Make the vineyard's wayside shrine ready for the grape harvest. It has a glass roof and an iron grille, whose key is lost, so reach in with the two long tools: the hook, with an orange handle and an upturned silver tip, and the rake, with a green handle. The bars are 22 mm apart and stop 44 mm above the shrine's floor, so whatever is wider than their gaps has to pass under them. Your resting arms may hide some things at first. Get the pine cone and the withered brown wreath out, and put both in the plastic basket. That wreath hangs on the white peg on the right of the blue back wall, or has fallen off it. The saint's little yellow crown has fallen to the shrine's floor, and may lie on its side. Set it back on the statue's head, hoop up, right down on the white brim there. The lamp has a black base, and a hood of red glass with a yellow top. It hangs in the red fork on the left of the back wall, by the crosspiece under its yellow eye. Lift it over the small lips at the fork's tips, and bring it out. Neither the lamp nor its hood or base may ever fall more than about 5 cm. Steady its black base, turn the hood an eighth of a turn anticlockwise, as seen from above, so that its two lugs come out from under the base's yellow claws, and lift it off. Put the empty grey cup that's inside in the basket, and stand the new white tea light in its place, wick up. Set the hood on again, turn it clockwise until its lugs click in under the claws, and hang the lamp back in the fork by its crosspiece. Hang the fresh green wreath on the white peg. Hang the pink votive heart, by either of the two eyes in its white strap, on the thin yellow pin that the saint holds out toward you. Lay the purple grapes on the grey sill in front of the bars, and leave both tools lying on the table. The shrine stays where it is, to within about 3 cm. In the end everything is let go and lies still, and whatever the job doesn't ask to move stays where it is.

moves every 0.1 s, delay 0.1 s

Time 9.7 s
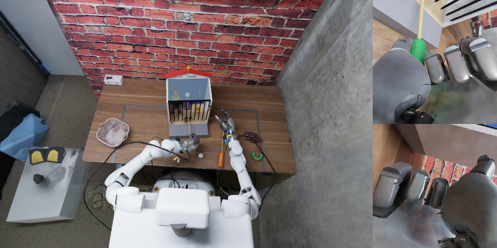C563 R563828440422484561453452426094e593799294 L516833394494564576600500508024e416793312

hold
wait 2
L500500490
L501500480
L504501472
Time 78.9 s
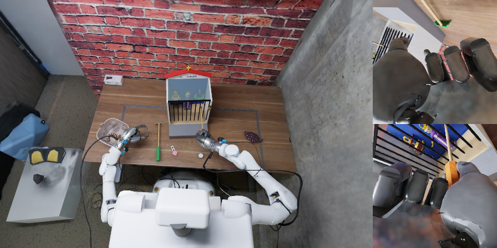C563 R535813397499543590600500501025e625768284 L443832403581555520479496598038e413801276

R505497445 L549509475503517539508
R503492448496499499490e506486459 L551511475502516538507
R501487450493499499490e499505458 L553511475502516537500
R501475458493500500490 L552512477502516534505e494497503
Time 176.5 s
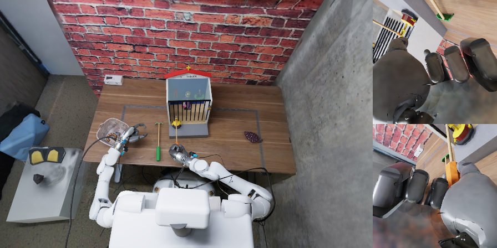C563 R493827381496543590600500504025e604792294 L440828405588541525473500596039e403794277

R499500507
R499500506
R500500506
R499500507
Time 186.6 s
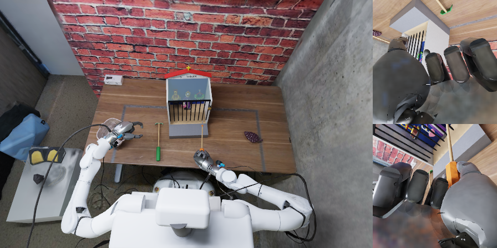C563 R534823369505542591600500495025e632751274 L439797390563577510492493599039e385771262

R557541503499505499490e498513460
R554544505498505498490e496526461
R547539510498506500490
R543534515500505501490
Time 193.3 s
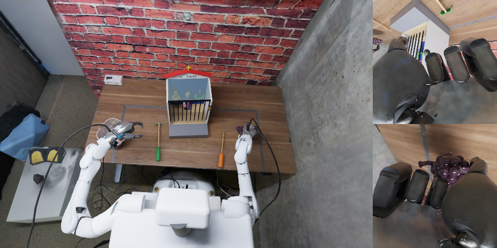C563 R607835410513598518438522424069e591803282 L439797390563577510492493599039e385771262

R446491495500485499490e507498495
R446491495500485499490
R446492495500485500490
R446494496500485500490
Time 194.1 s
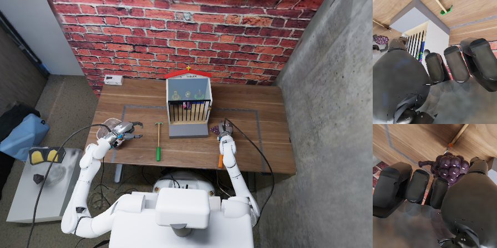C563 R565830409506597522473523406069e590803282 L439797390563577510492493599039e385771262

R446508506500485500490
R445510507501485500490
R446511507501485500490
R450514507500487499490
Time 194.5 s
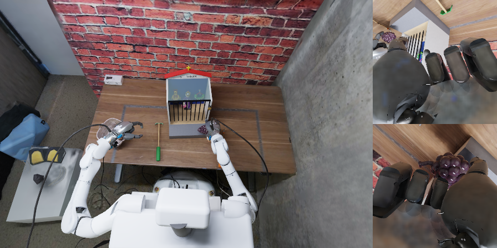C563 R543833413501597524493524403069e587803288 L439797390563577510492493599039e385771262

R455515508500489499490
R470519509500493500490e494498515
R484522509500497500490e496498510
R496521505
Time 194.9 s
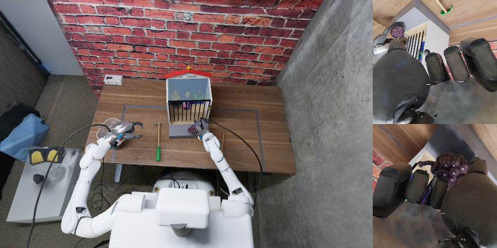C563 R528839417498597525506525403069e584803294 L439797390563577510492493599039e385771262

R499518502
R499509501
R500505500
hold
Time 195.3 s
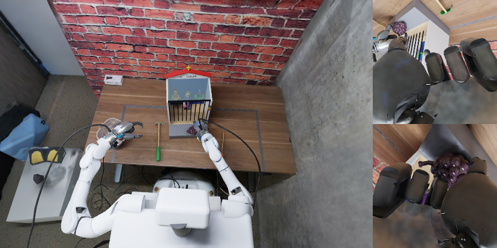C563 R527844418498597524506524403069e583803295 L439797390563577510492493599039e385771262

hold
R501501500500500500515
R501500500500500500515
R500501500500500500514
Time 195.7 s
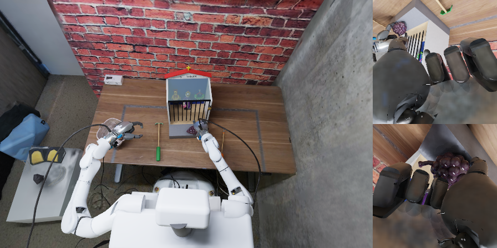C563 R527844418498597524506525403072e583803295 L439797390563577510492493599039e385771262

R501501500
hold
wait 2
R500488499
R500475498
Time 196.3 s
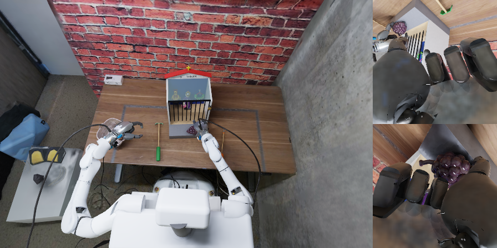C563 R527844418498597524506524403077e583803295 L439797390563577510492493599039e385771262

R505466496
R512463495
R525465487
R534466480
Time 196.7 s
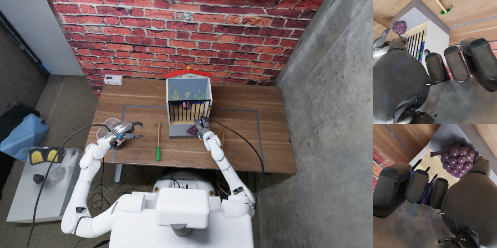C563 R530832415498597524506524403077e587802294 L439797390563577510492493599039e385771262

R541468477
R541468477
R545471479
R547474481
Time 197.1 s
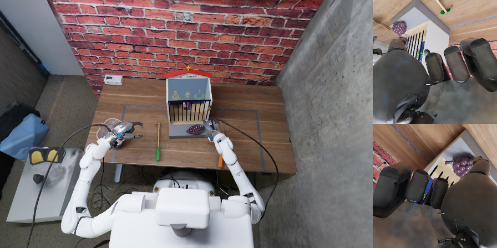C563 R544819406497597524506524403077e598798287 L439797390563577510492493599039e385771262

R553480485
R555484487
R557488489
R557489490e526478475
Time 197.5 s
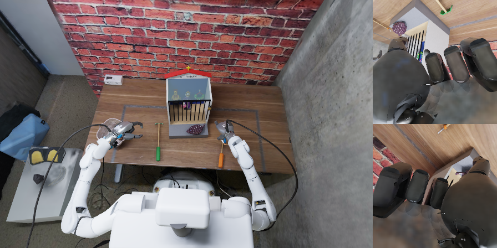C563 R563812399497597524507525403077e608792277 L439797390563577510492493599039e385771262

R537494494e517484485
R517498498
hold
hold
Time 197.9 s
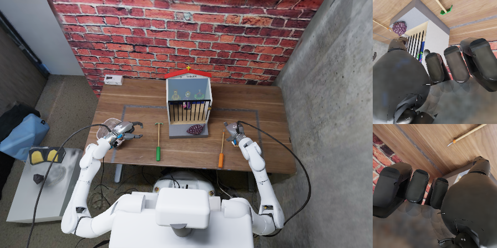C563 R574809397498597525506525403077e614787271 L439797390563577510492493599039e385771262

hold
hold
hold
hold
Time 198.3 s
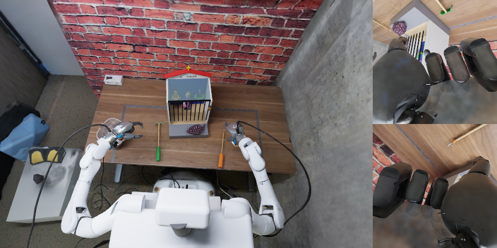C563 R574809396498597525506525403077e614787271 L439797390563577510492493599039e385771262

hold
hold
hold
hold
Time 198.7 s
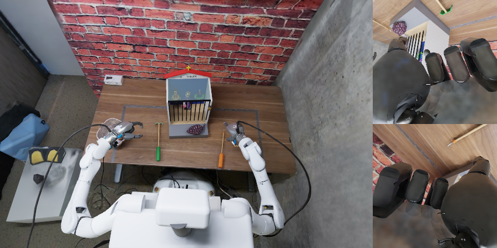C563 R574809396498597525506525403077e614787271 L439797390563577510492493599039e385771262

hold
hold
hold
hold
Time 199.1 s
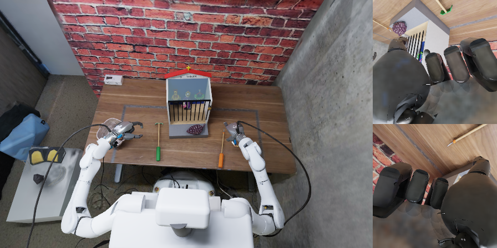C563 R574809396498597525506525403077e614787271 L439797390563577510492493599039e385771262

done
